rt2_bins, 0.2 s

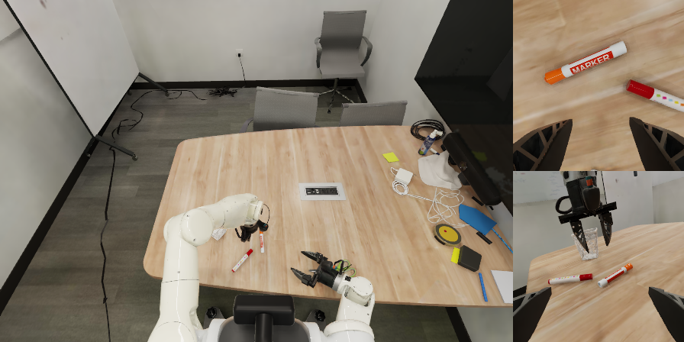R 362 -147 98, 50 86 -12, 83 -52 -19, 89. L 496 73 88, 6 4 -100, -95 30 -4, 54. Camera -84 2 1196, 66 3 -75, 3 -100 -2

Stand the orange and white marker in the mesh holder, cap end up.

0 128 128 128 128 128 128 2 135 120 125 130 127 77 103
